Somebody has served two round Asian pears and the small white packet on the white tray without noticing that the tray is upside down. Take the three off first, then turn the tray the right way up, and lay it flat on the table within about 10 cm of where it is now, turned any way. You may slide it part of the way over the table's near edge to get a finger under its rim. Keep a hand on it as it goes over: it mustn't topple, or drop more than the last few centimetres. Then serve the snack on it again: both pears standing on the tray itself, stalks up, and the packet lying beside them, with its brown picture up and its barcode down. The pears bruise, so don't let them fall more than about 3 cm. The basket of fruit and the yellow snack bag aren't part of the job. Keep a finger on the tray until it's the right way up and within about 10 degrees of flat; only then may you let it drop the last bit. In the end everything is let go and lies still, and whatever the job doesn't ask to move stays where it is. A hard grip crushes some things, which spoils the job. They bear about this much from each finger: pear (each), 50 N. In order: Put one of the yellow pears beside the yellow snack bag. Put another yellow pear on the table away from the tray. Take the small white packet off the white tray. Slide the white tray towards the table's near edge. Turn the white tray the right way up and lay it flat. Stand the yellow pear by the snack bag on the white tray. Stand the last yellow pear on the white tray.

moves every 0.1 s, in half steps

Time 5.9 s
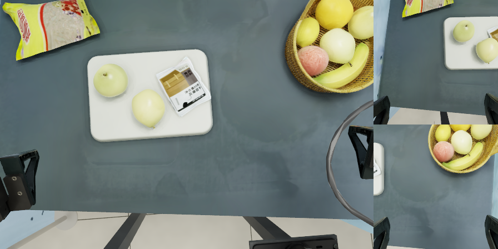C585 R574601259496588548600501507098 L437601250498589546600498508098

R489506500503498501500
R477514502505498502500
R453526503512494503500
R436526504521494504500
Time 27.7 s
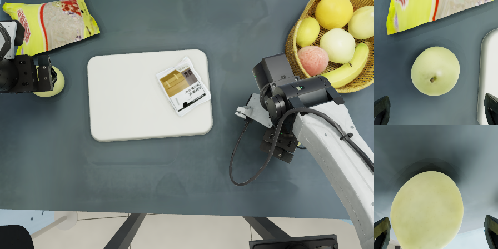C585 R562660263538592492544490589097 L420651291500598519600499507098

R466398454479510503500
R452422456483516512500
R439444462489520520500
R455466454486518517500
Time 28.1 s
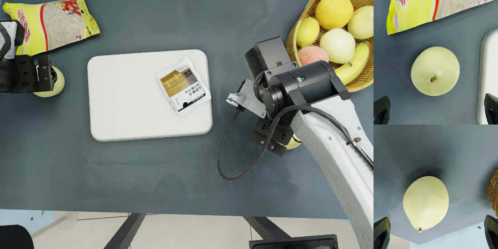C585 R554651267531595497548487587097 L420651291500598519600499507098

R448478462489520520500
R439484472495522524500
R447482475494518520500
R437488486500520524500
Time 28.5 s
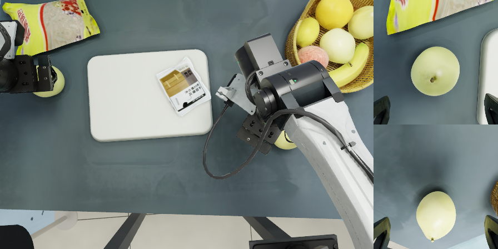C585 R546650269522598500554488583097 L420651291500598519600499507098

R430492496504522529500
R444494492502520523500
R434496499505520526500
R427496504507522530500
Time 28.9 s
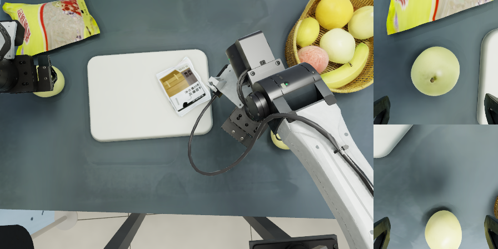C585 R538650273511599508562487578097 L420651291500598519600499507098

R440496498504518524500
R435502501505518526500
R429506503507520530500
R443508495502518525500
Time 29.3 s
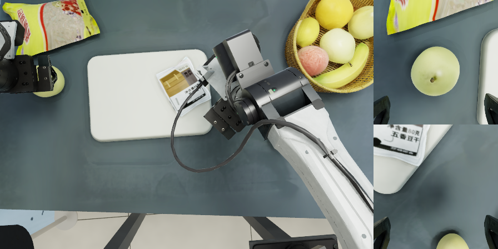C585 R528651278499598518569487572097 L420651291500598519600499507098

R437514497503518527500
R431514502507520530500
R442512497502516525500
R435516503506518528500
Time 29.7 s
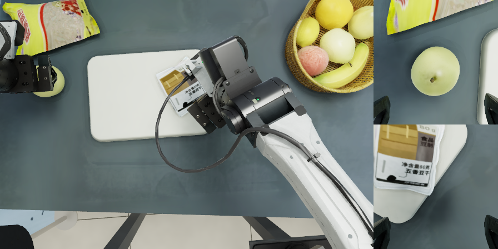C585 R519652282489596527575490566097 L420651291500598519600499507098

R435516507508518527500
R442520502504516524500
R444518503504514524500
R452522501501514522500
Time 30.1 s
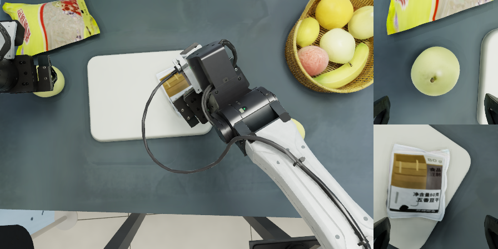C585 R511653286481591537580492559097 L420651291500598519600499507098

R460528498499512518500
R463530495496510515500
R468528492495508513500
R477526488493506510500
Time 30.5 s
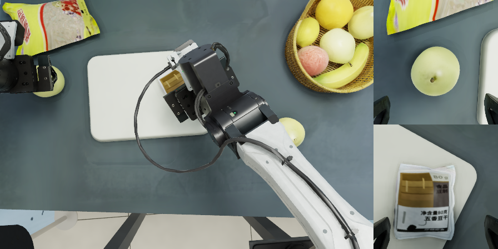C585 R506655289476587543583495555097 L420651291500598519600499507098

R480526485492504508500
R482528484490504507500
R481530482490504507500
R481532482490504507500
